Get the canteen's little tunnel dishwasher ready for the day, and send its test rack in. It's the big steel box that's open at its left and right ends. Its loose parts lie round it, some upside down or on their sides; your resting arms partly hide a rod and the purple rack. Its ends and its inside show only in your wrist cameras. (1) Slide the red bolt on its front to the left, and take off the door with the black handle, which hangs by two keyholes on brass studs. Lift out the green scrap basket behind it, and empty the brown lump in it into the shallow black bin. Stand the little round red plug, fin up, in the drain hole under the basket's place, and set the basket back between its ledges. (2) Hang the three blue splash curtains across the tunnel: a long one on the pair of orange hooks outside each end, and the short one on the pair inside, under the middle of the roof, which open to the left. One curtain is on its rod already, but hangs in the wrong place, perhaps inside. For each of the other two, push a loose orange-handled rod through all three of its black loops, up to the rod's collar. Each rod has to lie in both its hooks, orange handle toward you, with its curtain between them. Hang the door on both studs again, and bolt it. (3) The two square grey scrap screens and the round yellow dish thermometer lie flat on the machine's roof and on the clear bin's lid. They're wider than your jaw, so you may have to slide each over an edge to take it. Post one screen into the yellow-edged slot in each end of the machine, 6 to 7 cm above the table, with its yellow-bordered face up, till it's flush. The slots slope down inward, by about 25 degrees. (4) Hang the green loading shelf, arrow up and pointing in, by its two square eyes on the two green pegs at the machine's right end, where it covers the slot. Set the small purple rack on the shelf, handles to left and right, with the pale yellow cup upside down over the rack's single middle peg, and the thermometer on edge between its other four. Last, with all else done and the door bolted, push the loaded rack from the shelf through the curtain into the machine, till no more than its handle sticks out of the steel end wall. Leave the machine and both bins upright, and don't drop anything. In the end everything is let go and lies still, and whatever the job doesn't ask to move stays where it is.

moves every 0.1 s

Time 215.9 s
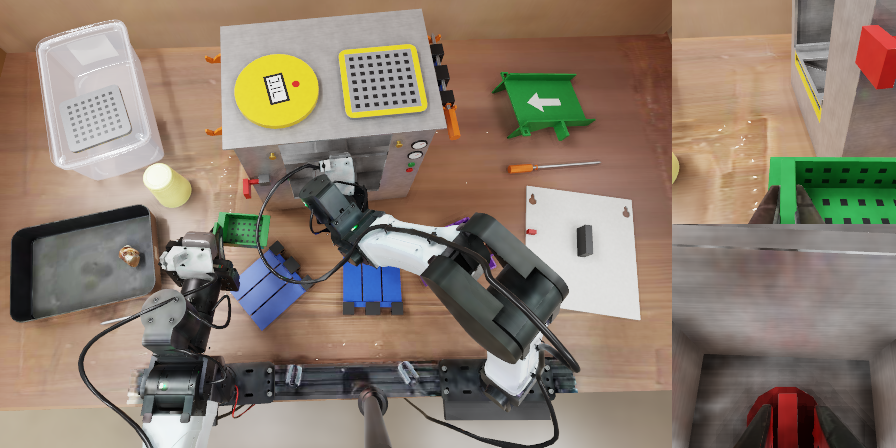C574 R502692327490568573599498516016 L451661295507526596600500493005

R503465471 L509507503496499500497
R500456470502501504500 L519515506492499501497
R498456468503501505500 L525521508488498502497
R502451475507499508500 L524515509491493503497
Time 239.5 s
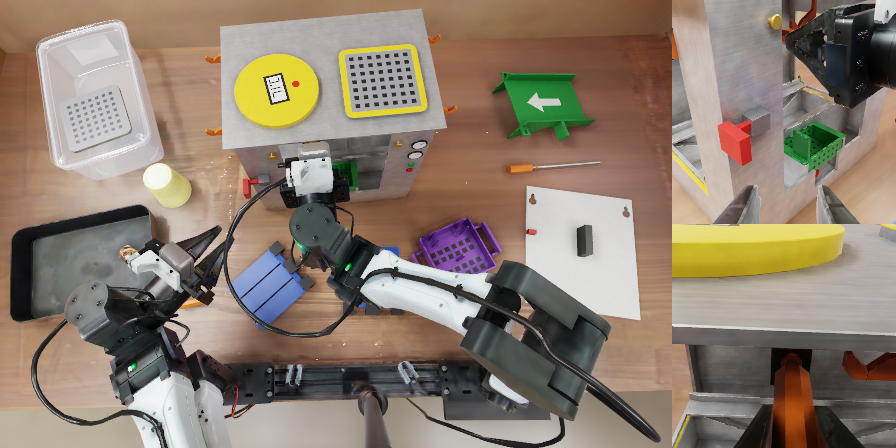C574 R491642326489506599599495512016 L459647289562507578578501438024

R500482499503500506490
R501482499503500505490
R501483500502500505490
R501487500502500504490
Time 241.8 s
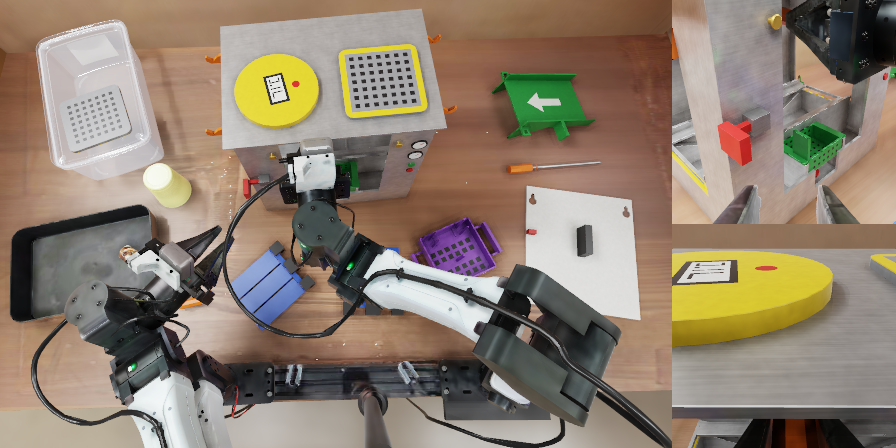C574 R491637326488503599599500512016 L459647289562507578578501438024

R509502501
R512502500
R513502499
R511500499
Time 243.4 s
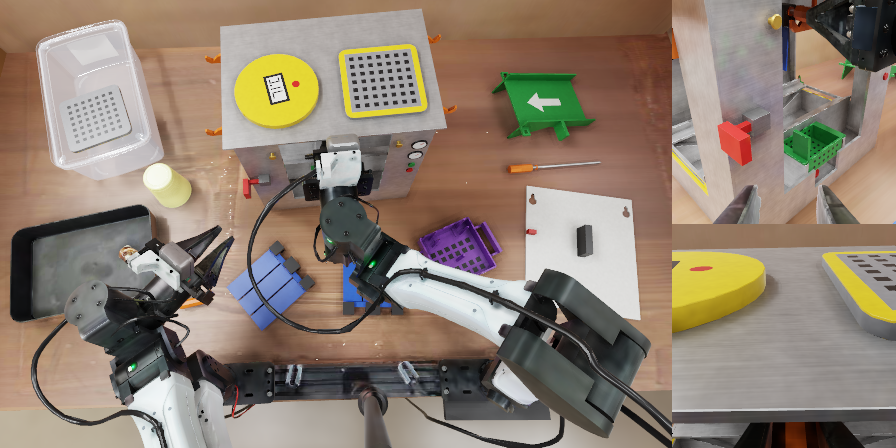C574 R500638328488503599599502512016 L459647289562507578578501438024

R503513499496500498490
R503510499
R503508499
R503508499
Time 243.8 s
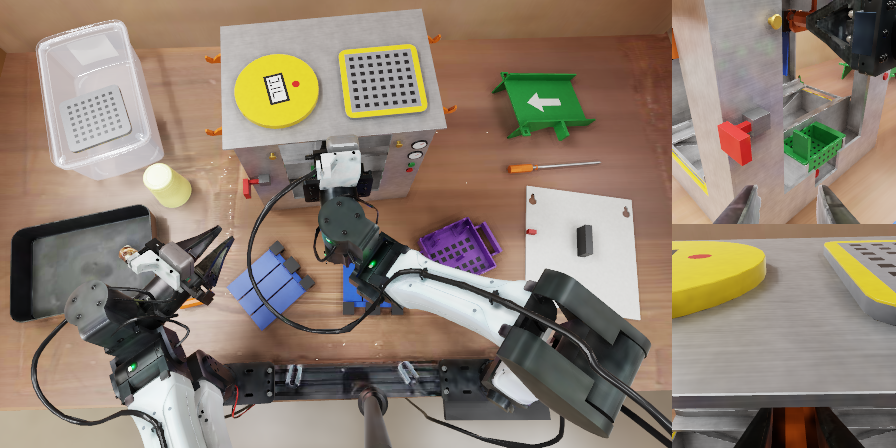C574 R500639328488505599599502512016 L459647289562507578578501438024

R503508499
R503506499
R502505499
R501503499
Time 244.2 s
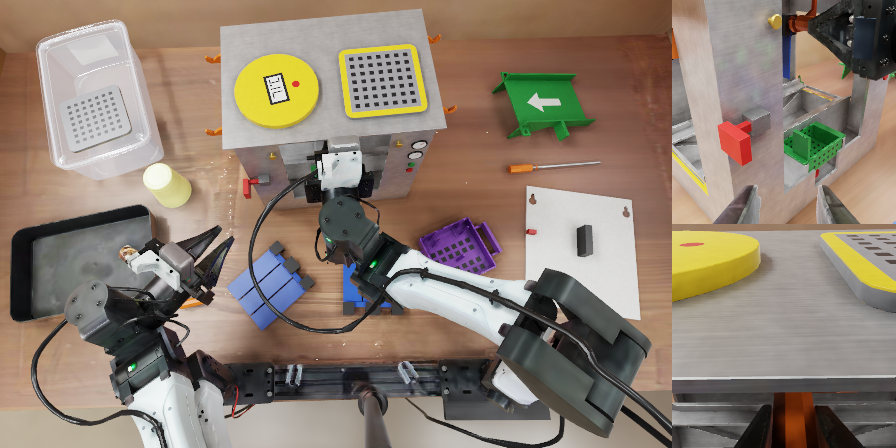C574 R500640328488506599599501511016 L459647289562507578578501438024

R501503498
R500502499
hold
hold
hold
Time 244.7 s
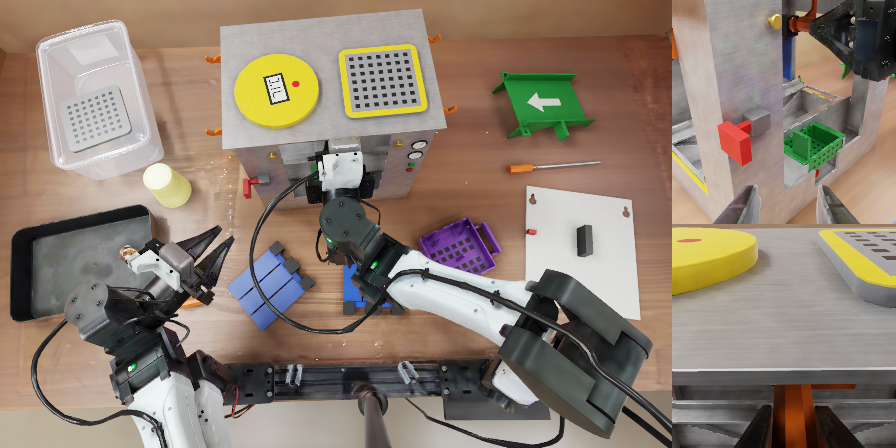C574 R501640327489506599599501511016 L459647289562507578578501438024

R500501500500500500515 L494502506495494497520
R500501500500500500516 L488504512490488494520
R501501485500500500513 L485505515487484493510
R502501470 L484504516486483492500
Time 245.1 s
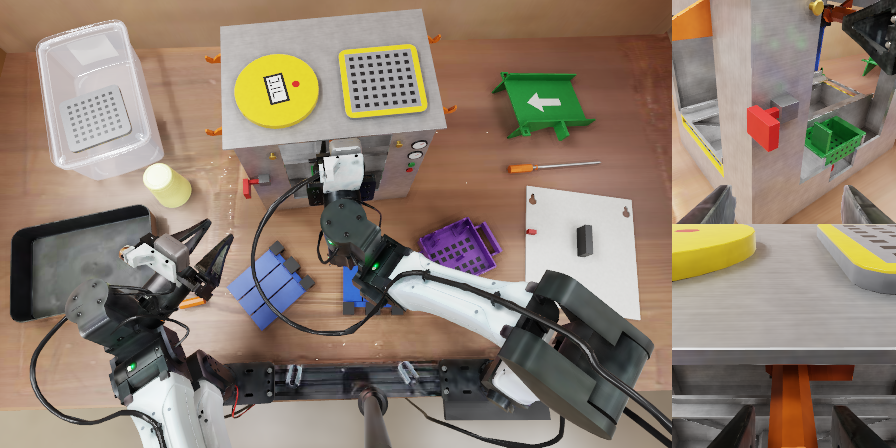C574 R501641325488507599599500512030 L456649291554512584584492447044

R502499465 L486502514489485494500
R505499463499497498500 L484502513489483494500
R510505462496493495500 L483503513487481493500
R509503473496494496500 L487501510491485494500
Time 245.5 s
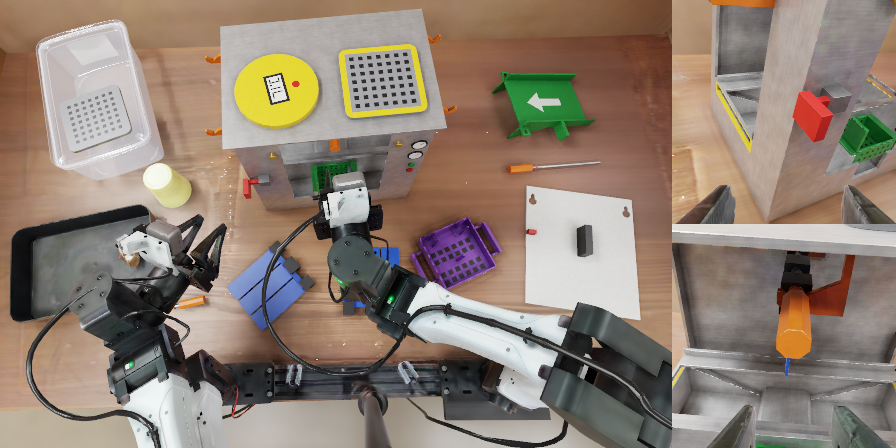C574 R503644313483512598598494518030 L451651295541520589591480463044

R507503479496491497500 L485500509492484495500
R506508482494487494500 L483502508490482494500
R506514478491483491500 L481502508488479493500
R504511478491481492500 L479503507488477493500
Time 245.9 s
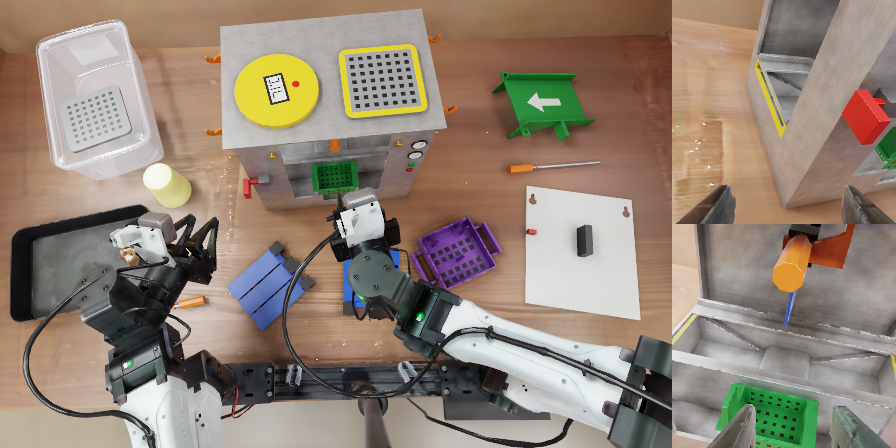C574 R508648306473523593594487531030 L447654297527530591594471482044

R502511478491480492500 L479504505488476492500
R503513478491479491500 L478506502488476492500
R502514478491478490500 L479506500488475492500
R502514477491478490500 L479506498488475492500
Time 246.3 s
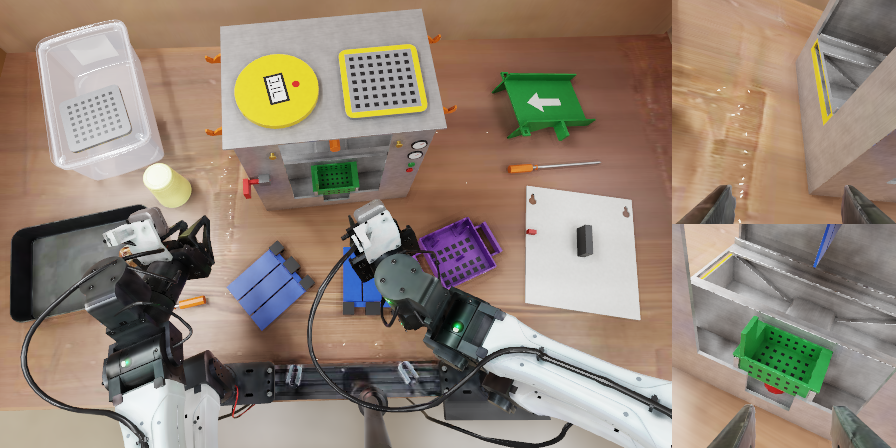C574 R512653299459538583585482550030 L442658296510543590592462508044

R501514476491477490500 L480507496489475492500
R502515476491477489500 L480507495489475492500
R502515476492477489500 L481509492489475492500
R501514475492477490500 L482509491489474492500
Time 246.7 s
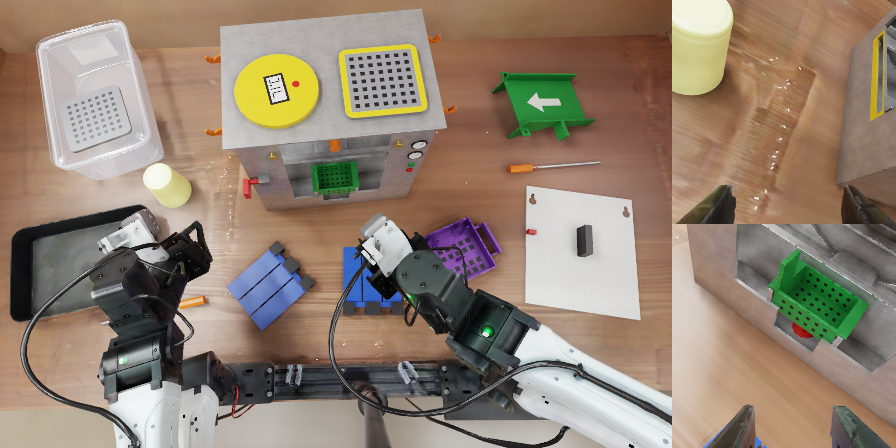C574 R516659291451554568571480567030 L437662293495557582584458534044

R501514475492476490500 L483509489489474492500
R502514475491476490500 L483508488489474493500
R501512476492476490500 L484507487490474493500
R500508476493476491500 L486507487491474494500
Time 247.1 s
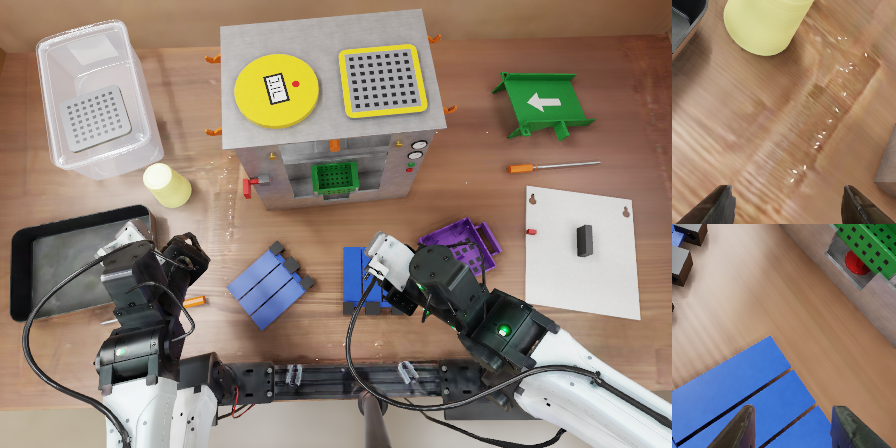C574 R521668282449571549553482583030 L434667288482570569570460559044

R499503478494475493500 L487507486491473494500
R498499480494475494500 L488507485491473494500
R497497482495475494500 L489506485492473494500
R497500481494475494500 L491505485492473495500
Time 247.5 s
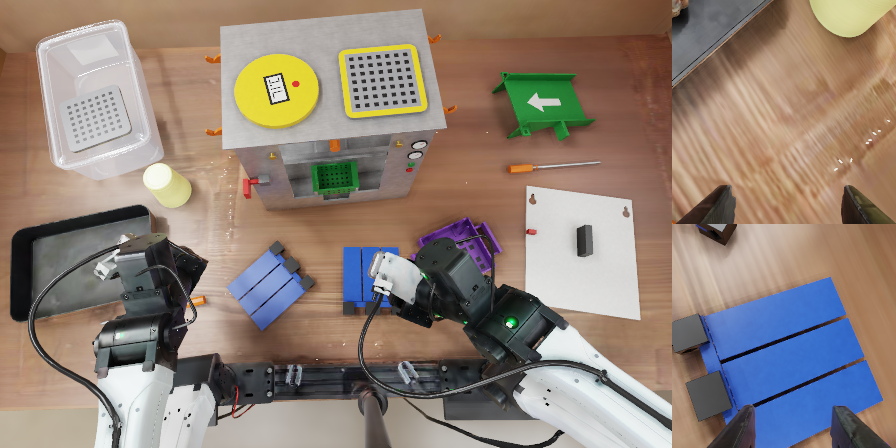C574 R525673274450582528533489594030 L432672282473581552551466579044

R499503482494476493500 L494505485492473495500
R500504482494476493500 L495504485493473496500
R500503483494476494500 L497503486494472496500
R500504484494476494500 L498503487494472497500
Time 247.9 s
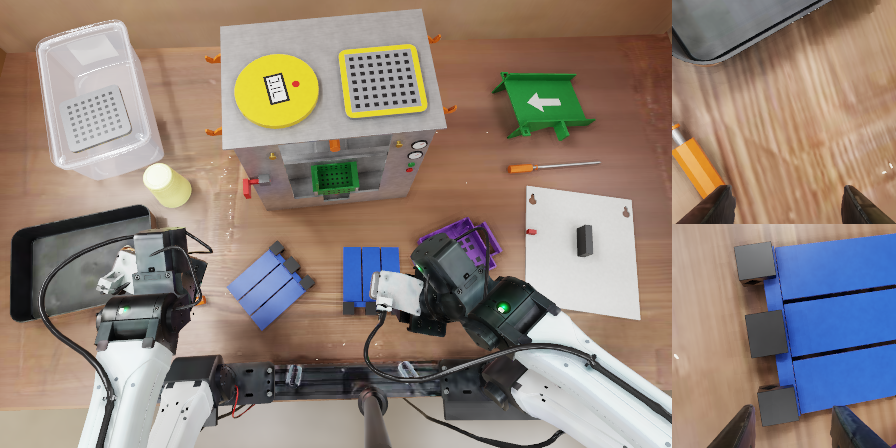C574 R529678265458590507512498599030 L432675275468589532528477593044

R496499492497482498500 L501503489494472497500
R493495500501488501500 L504504489493473497500
R491491505502493503500 L506503490494474497500
R492491505502496503500 L507502492495477498500
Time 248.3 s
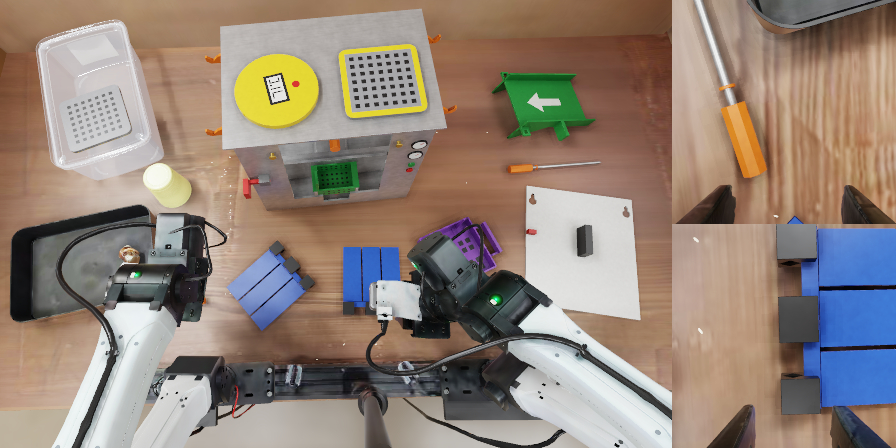C574 R530679263460592500502501600030 L434678270467594511504490599044

R492492505502497503500 L507502494497480499500
R493492505501497503500 L504500498500486500500
R494494504501498502500 L505500499500488500500
R496496503 L506500498498490499500
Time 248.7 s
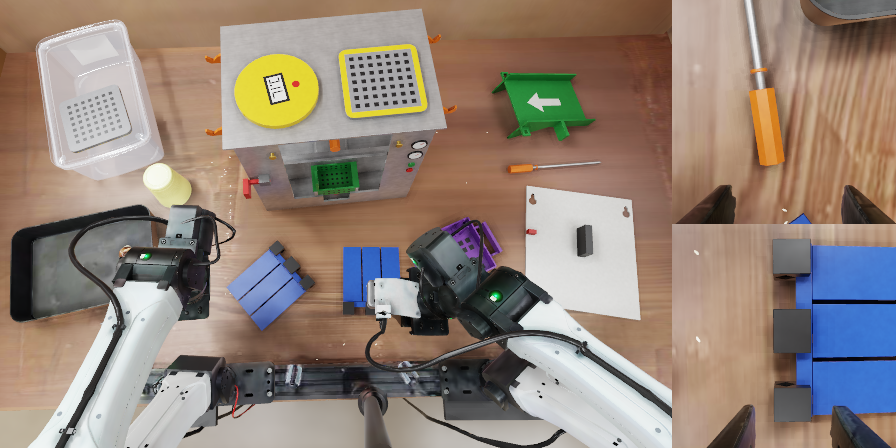C574 R528677264458591500500500600030 L435679269467594501490495599044

R498499501 L508502497497489499500
L509502496497489498500
L510502496497490498500
L508501498499493498500
